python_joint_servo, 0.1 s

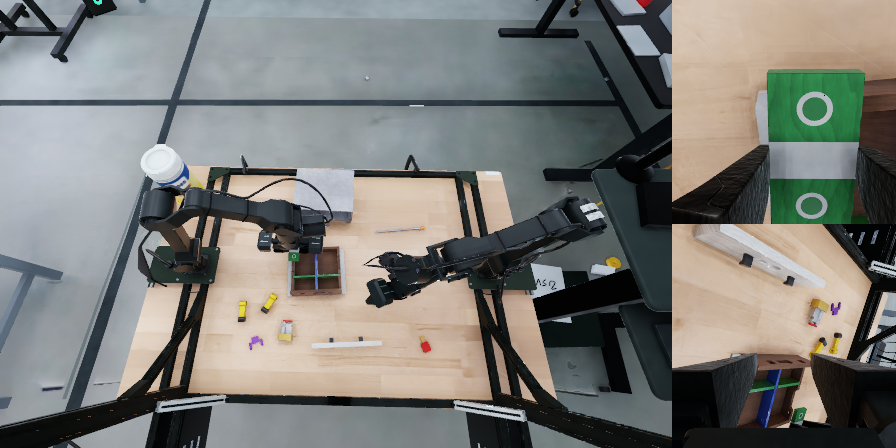R joints 17 83 56 -20 -4 84, -124 -83 169, -27 64 -72, -29 65 70, 42. L joints 8 102 69 -56 -1 -81, 41 150 67, 1 0 -100, -3 -100 0, 33. Camera -243 14 920, 40 1 -92, 2 -100 0
right.servo_j([0.291, 1.443, 0.980, -0.343, -0.072, 1.463])
right.gripper.move(0.042)
left.servo_j([0.145, 1.775, 1.199, -0.984, -0.025, -1.421])
left.gripper.move(0.033)

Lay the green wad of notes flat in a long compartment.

left.servo_j([0.088, 1.826, 1.263, -0.999, -0.026, -1.539])
left.gripper.move(0.000)
